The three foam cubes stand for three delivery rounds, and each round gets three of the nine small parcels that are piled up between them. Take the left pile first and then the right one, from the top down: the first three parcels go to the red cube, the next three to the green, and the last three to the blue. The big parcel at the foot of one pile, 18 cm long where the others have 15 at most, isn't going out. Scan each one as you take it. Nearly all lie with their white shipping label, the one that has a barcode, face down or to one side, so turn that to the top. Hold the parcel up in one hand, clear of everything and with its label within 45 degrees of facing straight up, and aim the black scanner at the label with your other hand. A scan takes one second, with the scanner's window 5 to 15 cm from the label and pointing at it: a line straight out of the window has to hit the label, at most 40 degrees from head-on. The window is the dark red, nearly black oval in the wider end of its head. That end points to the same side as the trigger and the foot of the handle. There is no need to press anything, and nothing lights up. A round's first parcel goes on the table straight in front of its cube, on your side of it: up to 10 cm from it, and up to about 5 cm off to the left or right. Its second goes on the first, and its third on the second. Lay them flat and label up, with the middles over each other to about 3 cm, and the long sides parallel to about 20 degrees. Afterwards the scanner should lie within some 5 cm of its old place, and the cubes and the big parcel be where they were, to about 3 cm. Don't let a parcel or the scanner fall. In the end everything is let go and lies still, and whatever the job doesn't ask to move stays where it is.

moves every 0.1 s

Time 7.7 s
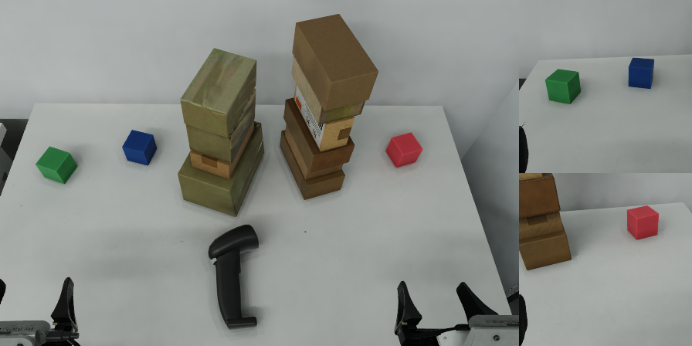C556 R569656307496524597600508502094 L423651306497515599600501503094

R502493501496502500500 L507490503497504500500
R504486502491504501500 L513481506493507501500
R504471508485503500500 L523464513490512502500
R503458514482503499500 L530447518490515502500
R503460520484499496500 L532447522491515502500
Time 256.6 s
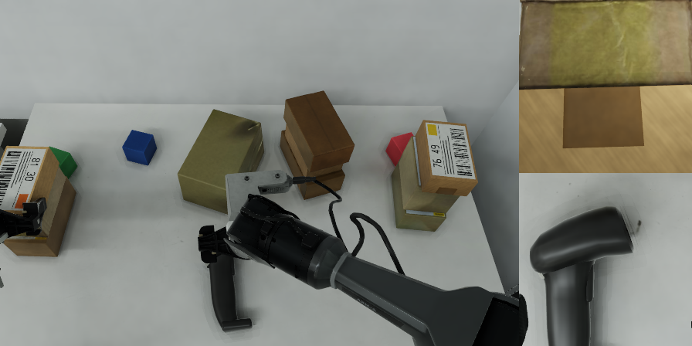C556 R498662326492595531599504514093 L400661345501560580400501501093

R540492522503500488500 L491501491497499504500
R541491526502501489500 L491497487497499504500
R545488531502501489500 L492493484498499504500
R545488532502500490500 L493489479499499503500
R544490532502500490500 L493487475498499503500
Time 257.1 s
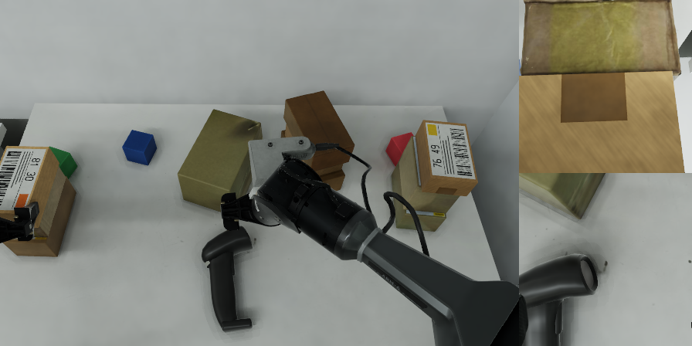C556 R506655337490593536599504515093 L399658341500561580400500500093

R543492533501500491500 L492486473498498503500
R541493534501499491500 L492485471497498503500
R540495535501498492500 L492484470497498503500
R539498535500498491500 L491484469497498503500
R536503537499497492500 L494482480499499502500
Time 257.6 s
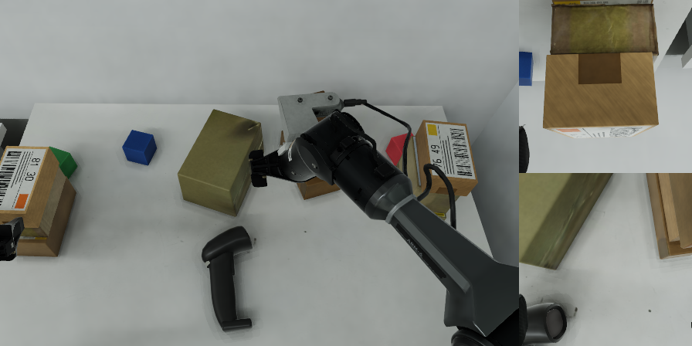C556 R515645352486590542598506518093 L399650330501561579400501500093

R534506538499497492500 L497481491
R533508538499496492500 L499480499501499501500
R533509537499496493500 L495487501
R532510535500496493500 L492493502
R530511531499496493500 L490498502500498503500
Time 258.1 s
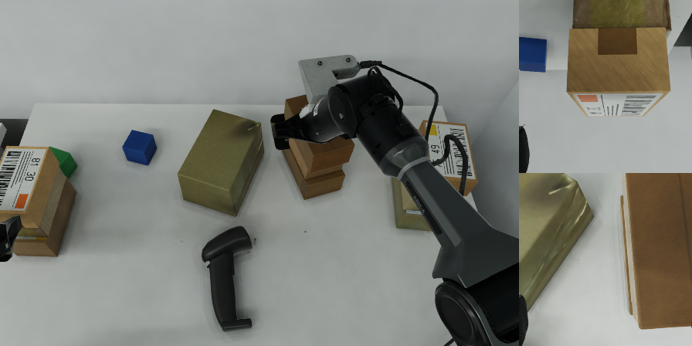C556 R523642370482587546596506526093 L402644327504560580400503503093

R526511524499497493500 L489499502500497503500
R523511519499498494500 L488499502500497504500
R522511514498498494500 L488499502500497504500
R521511512498499494500 L488499502500497503500
R519511509498499494500 L491500502500497502500
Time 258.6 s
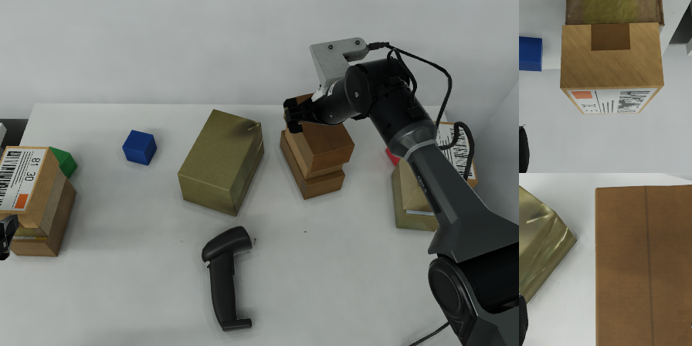C556 R528641378481586548595504531093 L401643328502560580400501502093

R518511507497500495500 L493502501
R517511506497500495500 L496502501
R517511505497500495500 L498502500
R516512504497500495500
R515512503497501495500
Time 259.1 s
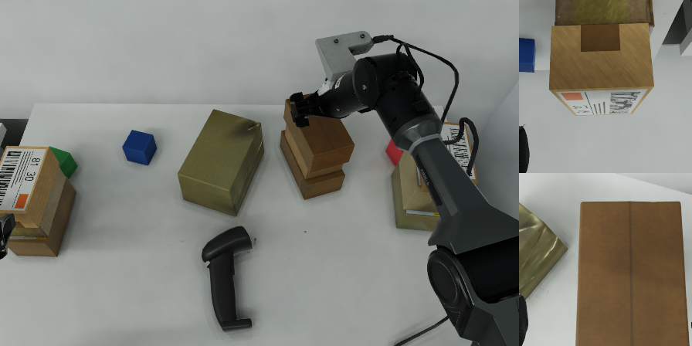C556 R530641382480585549594504533093 L399644328501560580400500501093

R514511502497501495500
R512511500496501495500
R512511499496501495500
R512512498496502495500
R512513497496502495500
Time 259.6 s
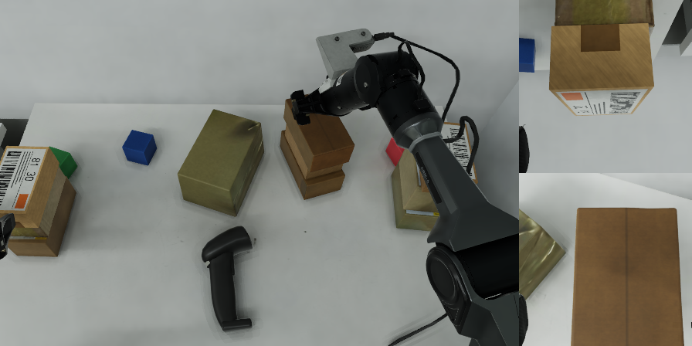C556 R531641383480584550594503533093 L399644328501560580400500501093

R512513497496502495500
R511512497496502496500
R509510497496501497500
R505506498498501498500
R502503499
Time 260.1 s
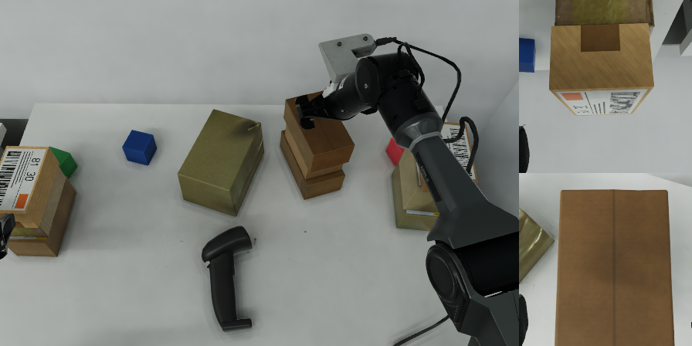C556 R533644382483587547595501532093 L399644328501560580400500501093

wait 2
R498498500
R498498500
R499499500
R499498500
hold
R499498500
R499498500
R499498500
R499505504
R499510507
R499513509
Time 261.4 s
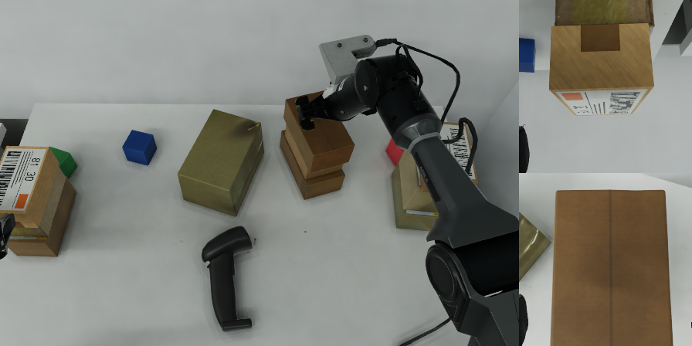C556 R534645383484587547595501531093 L399644328501560580400500501093

R499512507
R499513506
R499512505
R499511506
R499512506
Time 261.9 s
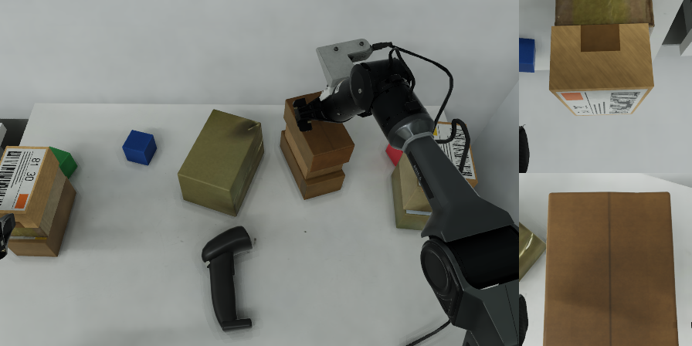C556 R533648385484587547595501531093 L399644328501560580400500501093

R499512506
R499511506
R499508504
R499505503
R500503502
